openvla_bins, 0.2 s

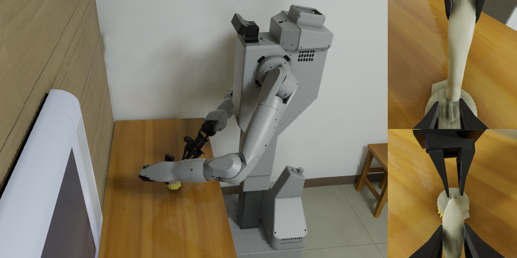R -44 165 1912, -60 79 -14, -68 -41 61, 21. L -109 239 1894, 51 15 84, 77 35 -53, 21. Camera 1343, 0 -83 -56

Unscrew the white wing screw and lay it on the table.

128 128 128 128 128 128 0 128 128 128 128 128 128 62
